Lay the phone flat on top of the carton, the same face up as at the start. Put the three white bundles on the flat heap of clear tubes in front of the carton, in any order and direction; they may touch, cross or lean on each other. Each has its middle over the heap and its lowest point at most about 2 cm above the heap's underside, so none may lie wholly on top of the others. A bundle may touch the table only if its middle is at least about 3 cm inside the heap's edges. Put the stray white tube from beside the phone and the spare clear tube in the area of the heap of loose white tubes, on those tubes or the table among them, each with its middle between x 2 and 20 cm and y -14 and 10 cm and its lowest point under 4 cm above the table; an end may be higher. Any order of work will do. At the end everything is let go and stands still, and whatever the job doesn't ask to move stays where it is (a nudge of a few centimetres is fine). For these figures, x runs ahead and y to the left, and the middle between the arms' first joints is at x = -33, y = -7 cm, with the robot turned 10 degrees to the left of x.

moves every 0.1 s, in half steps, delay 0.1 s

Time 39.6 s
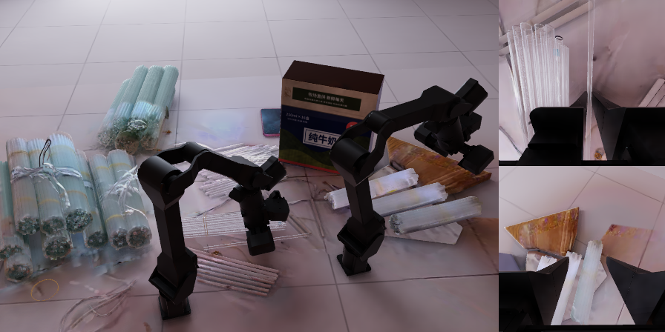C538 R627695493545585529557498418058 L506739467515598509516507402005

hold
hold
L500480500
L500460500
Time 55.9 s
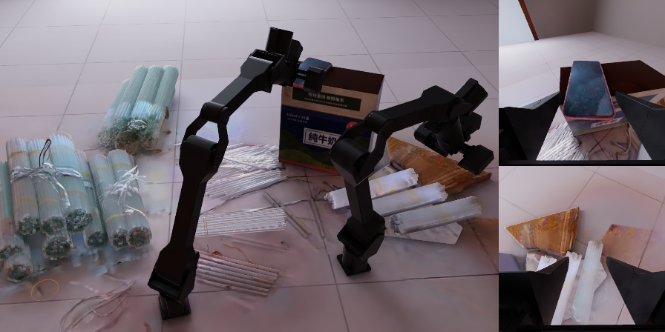C538 R627695493545585529557498418058 L533661550545544578586500450085

L460474426
L456476421
L464482435
L474488452
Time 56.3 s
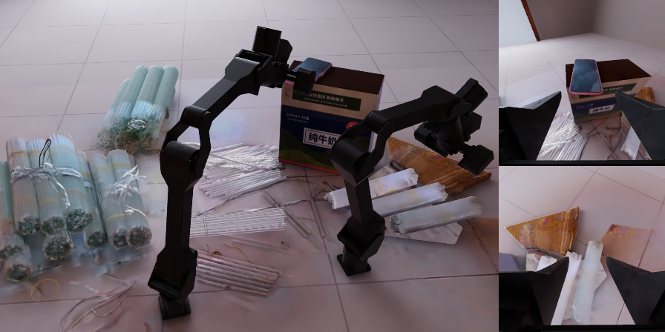C538 R627695493545585529557498418058 L526656537545544578586500450085

L487496477
L496498492
hold
hold
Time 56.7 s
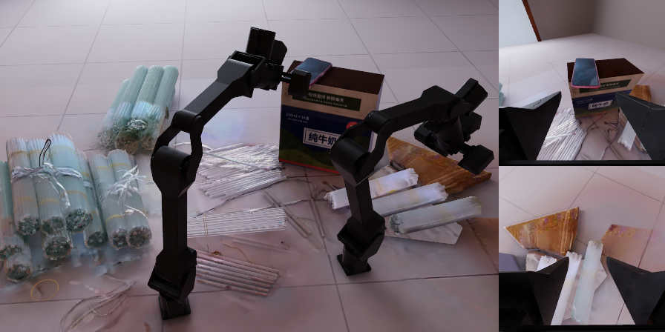C538 R627695493545585529557498418058 L523655532545544578587500450085

hold
hold
hold
hold
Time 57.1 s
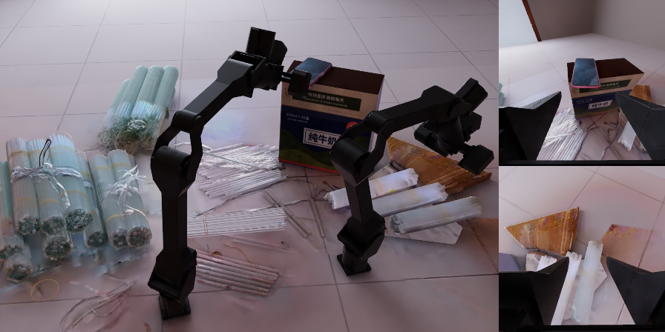C538 R627695493545585529557498418058 L523655532545544578587500450085

hold
hold
hold
hold
